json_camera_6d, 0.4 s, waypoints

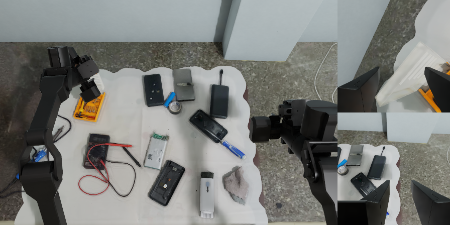R 288 11 697, 0 -40 92, 100 -3 -1, 27. L -295 -146 967, 12 -31 94, 47 86 22, 56. Camera 924, 0 -45 -89
{"right": {"position": [0.288, 0.011, 0.697], "rotation": [-0.032, -0.915, -0.402, 0.999, -0.030, -0.011], "gripper": 0.027}, "left": {"position": [-0.295, -0.146, 0.967], "rotation": [0.875, -0.415, -0.249, 0.468, 0.856, 0.219], "gripper": 0.056}}

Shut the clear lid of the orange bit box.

{"right": {"position": [0.288, 0.011, 0.697], "rotation": [-0.032, -0.916, -0.401, 0.999, -0.030, -0.012], "gripper": 0.027}, "left": {"position": [-0.298, -0.125, 0.967], "rotation": [0.872, -0.420, -0.252, 0.474, 0.853, 0.220], "gripper": 0.056}}
